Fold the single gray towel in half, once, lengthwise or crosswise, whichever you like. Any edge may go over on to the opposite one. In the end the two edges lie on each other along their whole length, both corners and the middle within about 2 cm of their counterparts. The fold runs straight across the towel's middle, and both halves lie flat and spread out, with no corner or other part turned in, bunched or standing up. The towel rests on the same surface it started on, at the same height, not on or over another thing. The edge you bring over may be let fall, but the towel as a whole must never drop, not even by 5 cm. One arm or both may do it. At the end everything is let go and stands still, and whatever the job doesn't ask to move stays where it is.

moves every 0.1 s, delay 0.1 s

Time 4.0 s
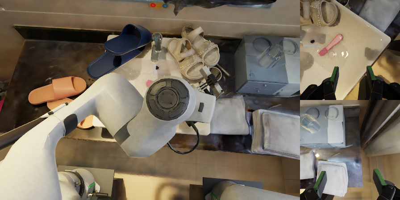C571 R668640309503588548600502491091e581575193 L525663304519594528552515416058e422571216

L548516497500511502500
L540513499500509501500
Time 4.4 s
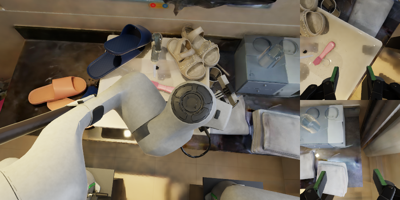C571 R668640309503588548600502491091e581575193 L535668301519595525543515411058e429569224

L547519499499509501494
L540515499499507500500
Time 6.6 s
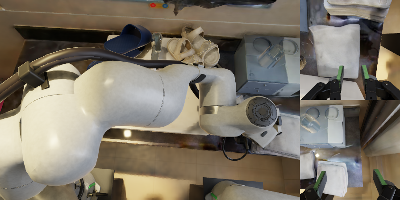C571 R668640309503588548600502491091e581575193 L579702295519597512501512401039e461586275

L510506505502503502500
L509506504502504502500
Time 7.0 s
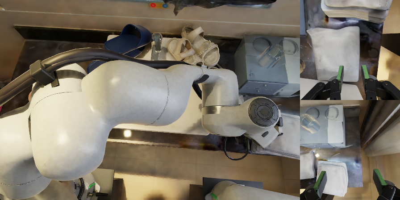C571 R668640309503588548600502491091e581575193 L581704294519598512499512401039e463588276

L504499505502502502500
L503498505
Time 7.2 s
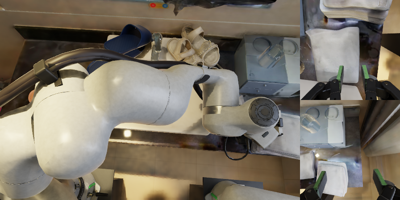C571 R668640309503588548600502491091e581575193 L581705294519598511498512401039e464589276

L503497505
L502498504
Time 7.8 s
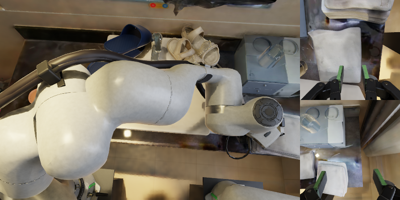C571 R668640309503588548600502491091e581575193 L582704296517598513497514401039e465589276

hold
hold
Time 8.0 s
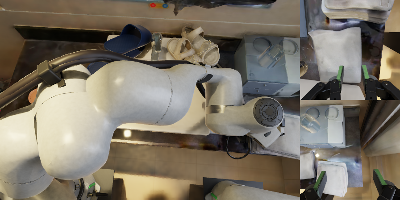C571 R668640309503588548600502491091e581575193 L582704296517598513497514401039e465589276

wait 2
L499514499500501499500
L498529497500502499500
L498542495500503499500
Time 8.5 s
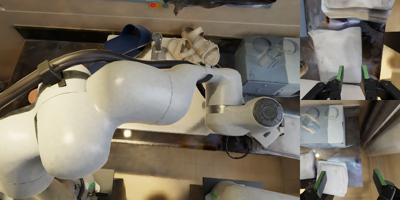C571 R668640309503588548600502491091e581575193 L581706296516598514495515401039e465590277

L499549492499503498500
L501538492498502498500
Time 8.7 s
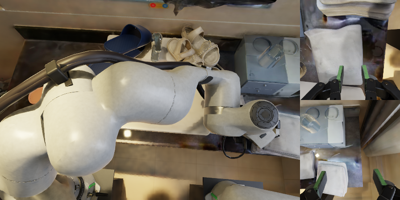C571 R668640309503588548600502491091e581575193 L581713296516598514492515401039e468593278

L501533493498500497500
L503527495499499496500
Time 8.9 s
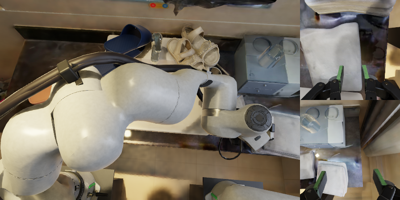C571 R668640309503588548600502491091e581575193 L580719295515598513490514401039e470595279

L504524497499498496500
L504521497499498496500
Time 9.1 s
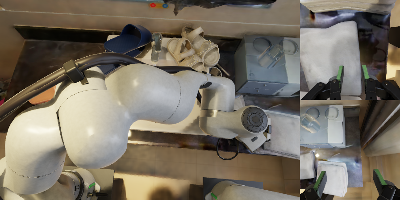C571 R668640309503588548600502491091e581575193 L580723295516598513490514402039e471597280

L505516497499497497500
L506513497499497496500
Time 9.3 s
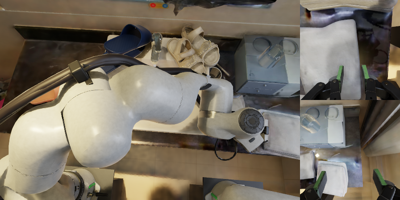C571 R668640309503588548600502491091e581575193 L579727295515598513490514402039e472599280

L507510497499497496500
L506509497499498496500
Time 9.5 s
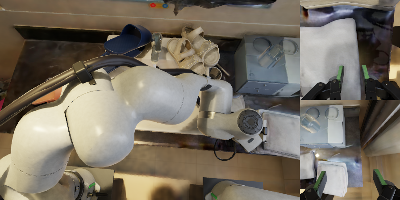C571 R668640309503588548600502491091e581575193 L579728295515598513490514402039e473600281

L506509497499498496500
L506508498499498496500
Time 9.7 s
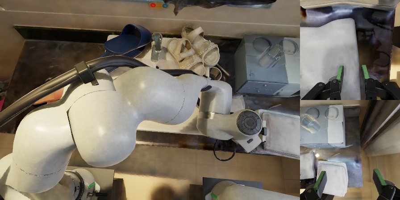C571 R668640309503588548600502491091e581575193 L579730295516598513490514402039e473600281

L506508498499497496500
L505508498499497497500
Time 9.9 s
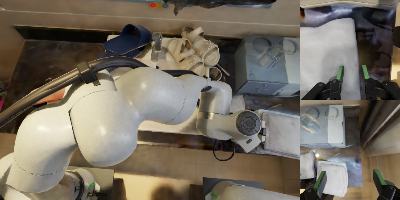C571 R668640309503588548600502491091e581575193 L580731295516598513490515402039e474601281

L505507497499497497460
L504506497499498497460
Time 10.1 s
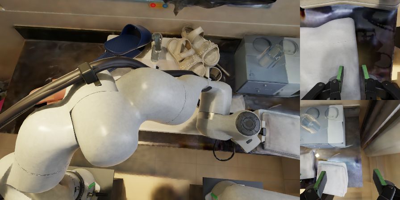C571 R668640309503588548600502491091e581575193 L580731295516598513490515402037e474601281

L504506496498498497462
L502507494498498497472
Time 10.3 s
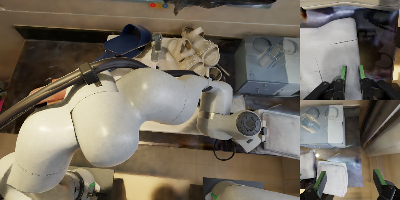C571 R668640309503588548600502491091e581575193 L581730295516598514490516402017e474601281

L501507495498498497482
L500507496498497497490
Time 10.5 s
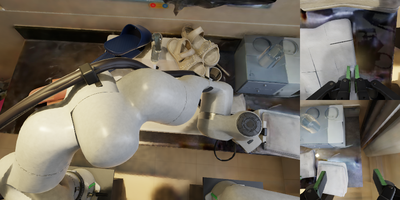C571 R668640309503588548600502491091e581575193 L581731295517598514491515402010e474601281

L500506497498498498490
L499505497498499499490
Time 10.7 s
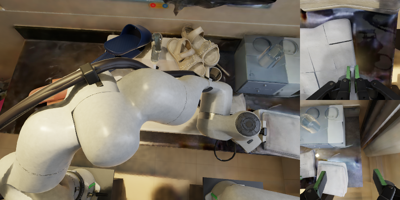C571 R668640309503588548600502491091e581575193 L581731295518597513492515401010e475602281

L498505497
L497504497
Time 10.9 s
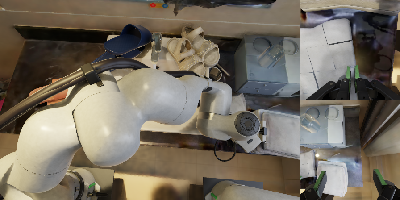C571 R668640309503588548600502491091e581575193 L582731295518597513492515401010e475602281

L497503497
L497503497
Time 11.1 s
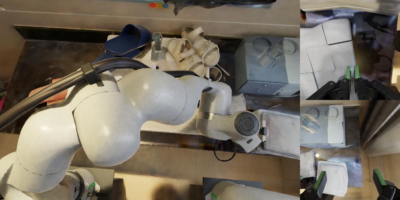C571 R668640309503588548600502491091e581575193 L582732295518597513493514401010e475602281

L497503498
L497503498
L497503498
L497503498
L497503498
L497503498
L497503498
L497503498
L497503498
L497503498
L497503498
L497503498
L497503498
L497487505495500501490
L497471512491500501490
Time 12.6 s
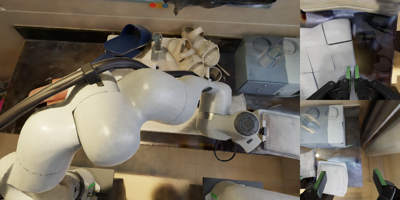C571 R668640309503588548600502491091e581575193 L582731295519597513493514401010e474602282

L497460524488500501490
L497451536487501502490
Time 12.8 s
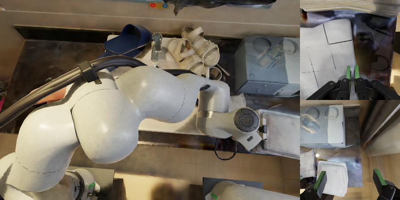C571 R668640309503588548600502491091e581575193 L582729297519598507494508401010e472602284

L498452543486502502490
L500457544485503503490
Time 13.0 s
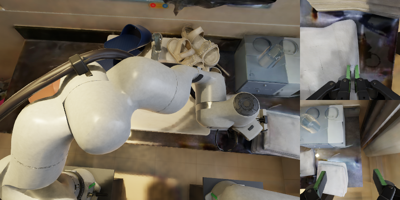C571 R668640309503588548600502491091e581575193 L581723303519598502495503400010e468601287

L501468533487503503490
L505477531485503502490
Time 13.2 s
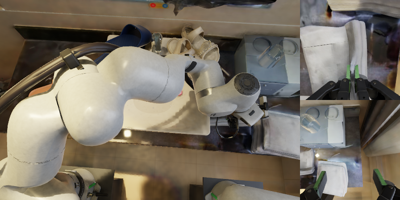C571 R668640309503588548600502491091e581575193 L580718311518598497496497400010e465602291

L509482531484503501490
L510483523486504501490
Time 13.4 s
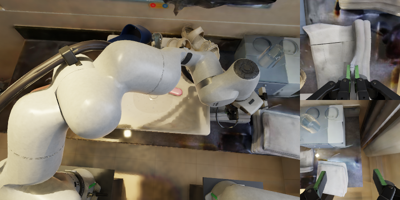C571 R668640309503588548600502491091e581575193 L580717316517598491496492400010e465605294

L511486529486504500490
L511488529486504500490
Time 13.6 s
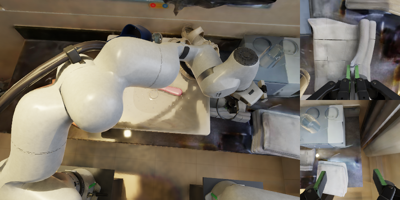C571 R668640309503588548600502491091e581575193 L580718321516598486496487401010e465609296

L511488526487504499490
L511489525488503499490
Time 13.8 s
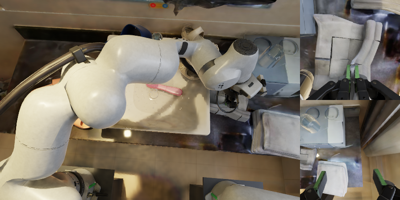C571 R668640309503588548600502491091e581575193 L581718324514597481496481402010e466613298

L511491524490503498490
L511492523491503498490
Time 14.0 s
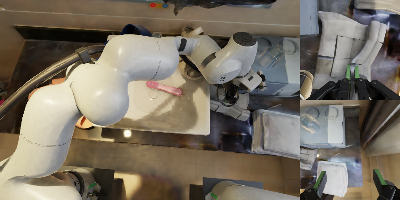C571 R668640309503588548600502491091e581575193 L581718327514596477496477403010e467616300

L511493521493503497490
L510494516494503498490
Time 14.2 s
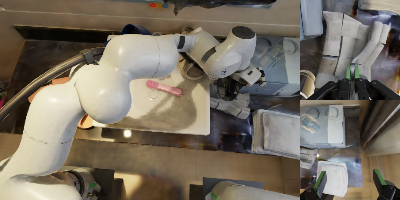C571 R668640309503588548600502491091e581575193 L582718330514595474497474404010e468619301

L508496512496503498490
L507499509496504498490
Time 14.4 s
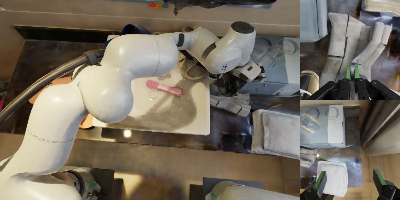C571 R668640309503588548600502491091e581575193 L582718333515595473497473404010e468621301

L506501507496504498490
L505504505496504499490
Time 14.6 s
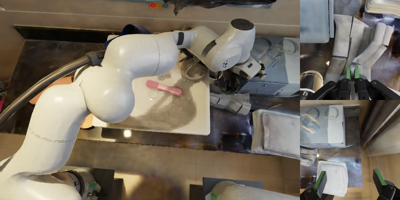C571 R668640309503588548600502491091e581575193 L583717335516595473497473404010e469623302

L504505502495505500490
L502503497495505500490
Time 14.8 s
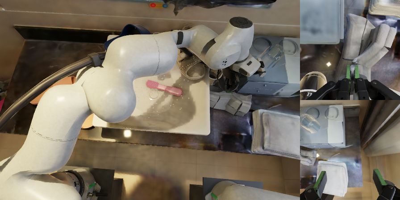C571 R668640309503588548600502491091e581575193 L583719337517595472497472404010e470626302

L502498495496505500490
L501493495497505500490
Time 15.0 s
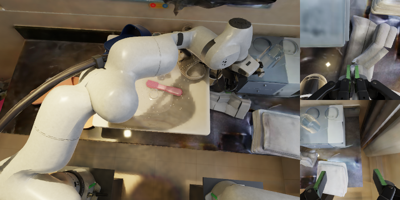C571 R668640309503588548600502491091e581575193 L584721337517594471497471404010e470627302

L500490494497505500490
L500489494497505500490
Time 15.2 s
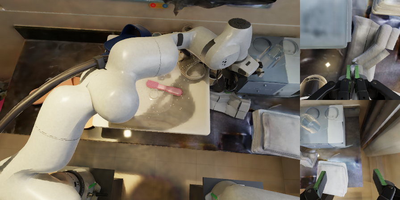C571 R668640309503588548600502491091e581575193 L584721337517594471497471404010e471628302

L500490494497505500490
L500491495497504500490
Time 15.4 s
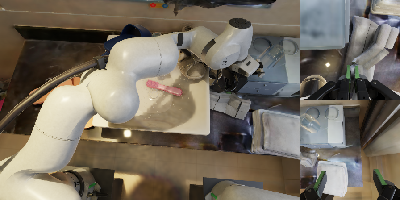C571 R668640309503588548600502491091e581575193 L584721337516594470495470405010e471628302

L500492497498503500490
L500494499
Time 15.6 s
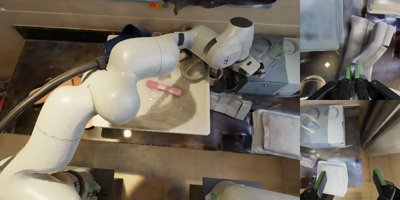C571 R668640309503588548600502491091e581575193 L584720336515594468493469405010e471628301

L500495501
L500497501
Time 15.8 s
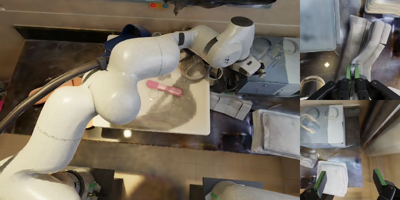C571 R668640309503588548600502491091e581575193 L584719336515594468492469405010e472628301

L500498501
hold
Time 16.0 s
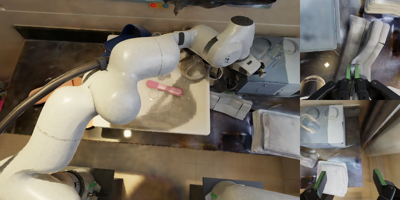C571 R668640309503588548600502491091e581575193 L584719336515594468492469405010e472628301

hold
hold
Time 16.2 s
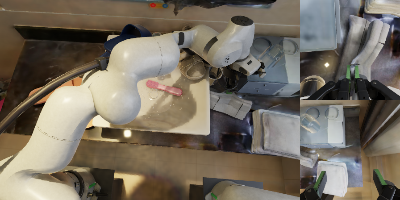C571 R668640309503588548600502491091e581575193 L584719336515593468492469405010e472628301

hold
L500499502500499500514
L500499504500499500510
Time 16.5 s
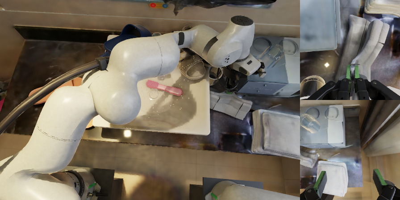C571 R668640309503588548600502491091e581575193 L584719336515593468493469405010e472628301

L500487504503499500510
L500477503506500500500
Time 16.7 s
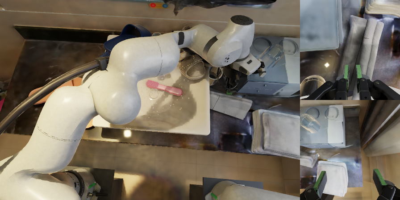C571 R668640309503588548600502491091e581575193 L584719337515594468493469405021e472628301

L499478501506500500500
L498483500505500501500
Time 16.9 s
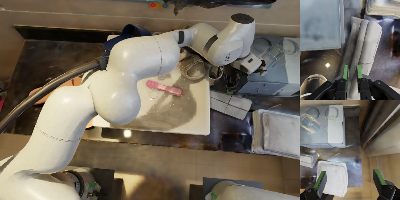C571 R668640309503588548600502491091e581575193 L585715338516594470492471405019e472627301

L496491498504499501500
L494498497503499502500
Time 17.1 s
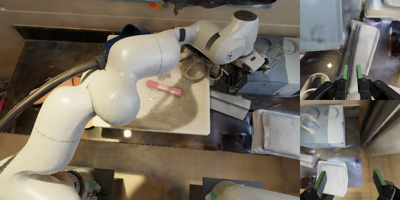C571 R668640309503588548600502491091e581575193 L586713338517594471492472404019e471626300

L493502497502499502500
L494502498502499502500
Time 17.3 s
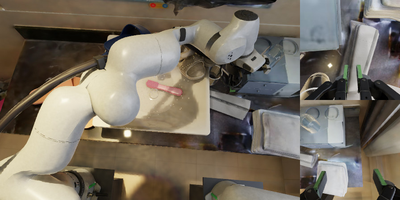C571 R668640309503588548600502491091e581575193 L585713337516594471492472404019e471625300

L495501499
L496500499
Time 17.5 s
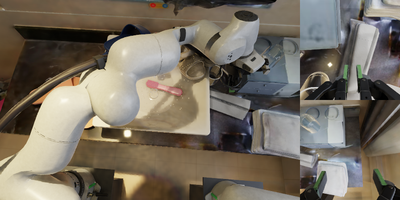C571 R668640309503588548600502491091e581575193 L585713337515595472492472404019e471624300

L497500499
L498501500
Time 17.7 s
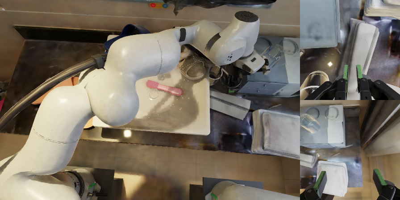C571 R668640309503588548600502491091e581575193 L584713337515595472493473404019e471623300

hold
hold
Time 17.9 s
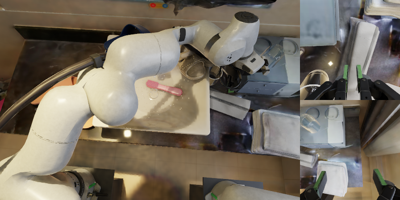C571 R668640309503588548600502491091e581575193 L584713337515595473493474404019e470623300

hold
hold
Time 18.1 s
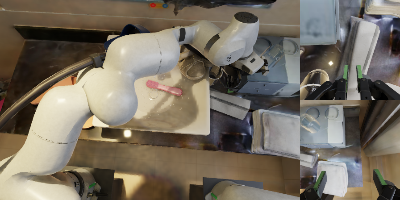C571 R668640309503588548600502491091e581575193 L583713337515595473493474404019e470623300

L502500500
L502500500
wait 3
L501500489507500499500
L500501479514500498500
L497508468518500499500
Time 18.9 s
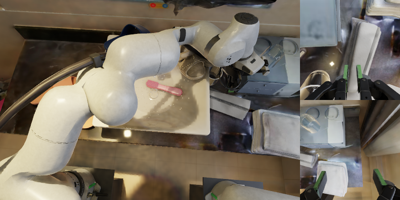C571 R668640309503588548600502491091e581575193 L586714337517596478493479402019e470621300

L491512463518500501500
L485513469515500502500
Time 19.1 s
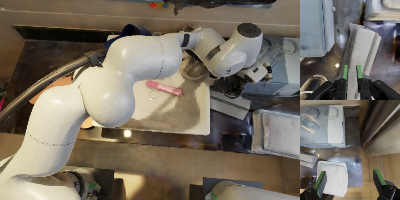C571 R668640309503588548600502491091e581575193 L588716330519597486492487401019e469616298

L483515481512500502500
L484515491509499502500
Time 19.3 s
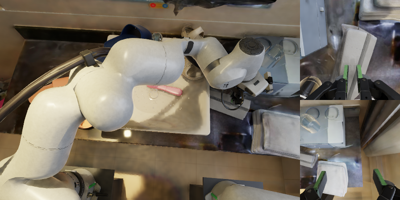C571 R668640309503588548600502491091e581575193 L587718326518598492492493401019e469612296

L487514497506499502500
L490512500505499501500
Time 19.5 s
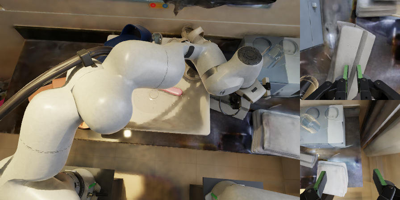C571 R668640309503588548600502491091e581575193 L585721325518598495492496400019e469611295

L494510500504499501500
L495508500504499501500
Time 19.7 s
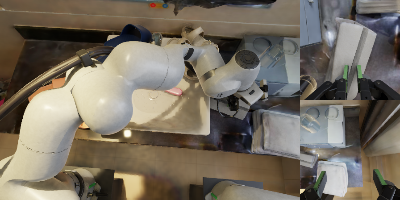C571 R668640309503588548600502491091e581575193 L584723324518598496492497400019e469611295

L496507501503499501500
L496509501
